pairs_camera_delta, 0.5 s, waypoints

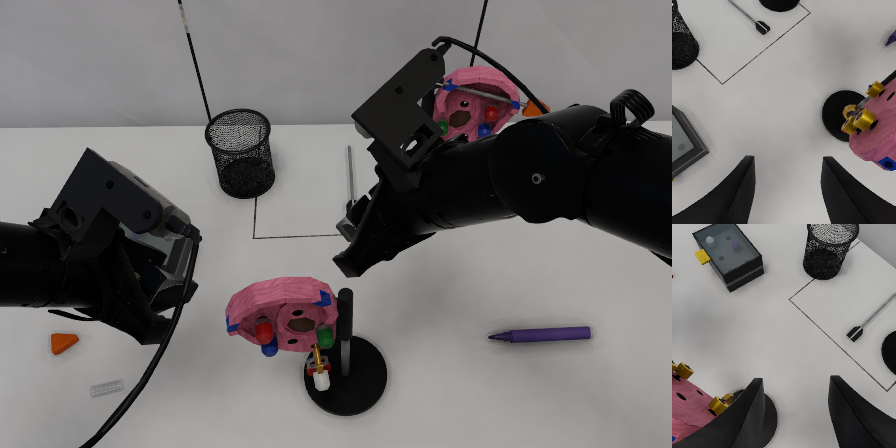R 26 -11 528, -47 12 87, 64 -63 43, 41. L -153 46 509, 48 13 87, 72 52 -47, 42. Camera 623, -1 -62 -78

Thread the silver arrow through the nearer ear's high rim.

R: position x=+0 y=-22 z=+69 rotation rx=+1.7 ry=+9.8 rz=+13.4 grip=-5 | L: position x=+22 y=+4 z=-34 rotation rx=+2.9 ry=+12.1 rz=+11.0 grip=-1
